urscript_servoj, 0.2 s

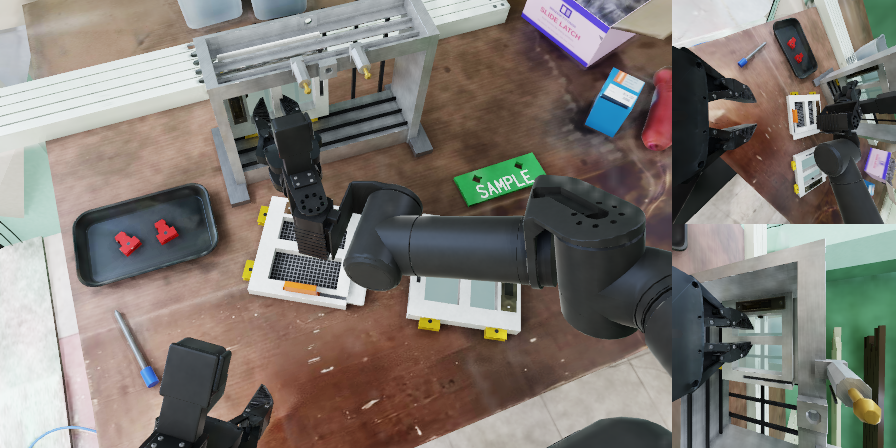R joints -59 -15 93 -62 -73 -20 -53, 700 -47 115, 98 -3 -18, -3 -100 0, 24. L joints -93 77 -114 -153 107 30 50, 293 120 134, 47 -33 -82, -57 -82 0, 43. Camera 155 50 783, 42 -15 -89, -34 -94 0
servoj([-1.0345, -0.2597, 1.6228, -1.0735, -1.2735, -0.3562, -0.9188]) # right
rq_move(198) # right
servoj([-1.6173, 1.3392, -1.9859, -2.6712, 1.8615, 0.5165, 0.8800]) # left
rq_move(152) # left

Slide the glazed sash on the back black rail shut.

rq_move(180) # right
rq_move(150) # left
